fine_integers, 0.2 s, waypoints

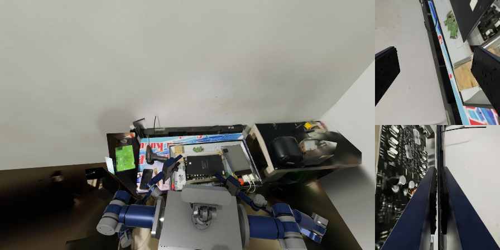R 340 -150 125, 67 71 -21, 28 2 96, 2. L 418 138 173, 77 -50 -38, -33 20 -92, 69. Camera -90 54 1206, 64 4 -77, 7 -100 1
34048,-14953,12492,10110,19622,17117,223,41815,13812,17350,-10814,19715,-13266,6937

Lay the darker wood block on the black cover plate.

34059,-14981,12489,10068,19566,17083,0,44733,15031,16350,-10891,20295,-11315,7474
